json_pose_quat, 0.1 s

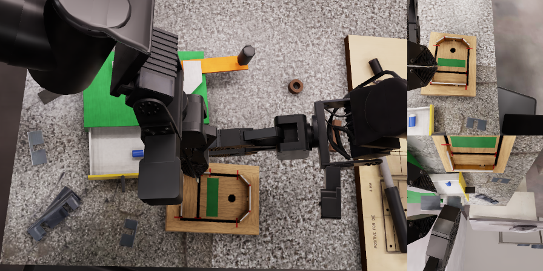R 347 -23 107, -32 88 -34, -12 32 94, 33. L 307 -18 119, -13 -40 -91, -31 89 -34, 1. Camera 142 55 866, 28 -9 -96, 30 -94 18
{"right": {"position": [0.347, -0.023, 0.107], "rotation": [0.101, 0.144, -0.806, -0.565], "gripper": 0.033}, "left": {"position": [0.307, -0.018, 0.119], "rotation": [0.098, 0.143, -0.966, 0.192], "gripper": 0.001}}

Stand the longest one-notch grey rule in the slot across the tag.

{"right": {"position": [0.356, -0.047, 0.114], "rotation": [0.100, 0.143, -0.808, -0.563], "gripper": 0.034}, "left": {"position": [0.297, -0.028, 0.108], "rotation": [0.120, 0.194, -0.961, 0.159], "gripper": 0.000}}
